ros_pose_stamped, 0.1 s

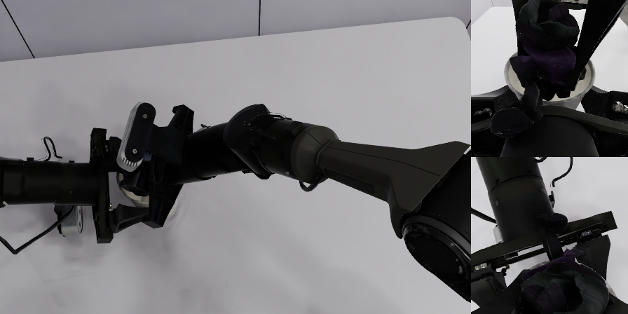R 352 63 128, 27 70 -66, 93 -36 0, 32. L 352 44 75, -1 -92 -39, -100 2 0, 76. Camera 7 -15 838, 43 -8 -90, -17 -98 0
right_pose: {position: {x: 0.3521, y: 0.0632, z: 0.1280}, orientation: {x: -0.751, y: -0.516, z: -0.341, w: 0.232}}
right_gripper: {position: 0.0324}
left_pose: {position: {x: 0.3521, y: 0.0442, z: 0.0753}, orientation: {x: 0.584, y: -0.595, z: 0.388, w: 0.393}}
left_gripper: {position: 0.0757}

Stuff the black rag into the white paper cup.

right_pose: {position: {x: 0.3524, y: 0.0588, z: 0.1131}, orientation: {x: -0.755, y: -0.513, z: -0.337, w: 0.232}}
right_gripper: {position: 0.0000}
left_pose: {position: {x: 0.3520, y: 0.0444, z: 0.0754}, orientation: {x: 0.584, y: -0.594, z: 0.389, w: 0.393}}
left_gripper: {position: 0.0722}
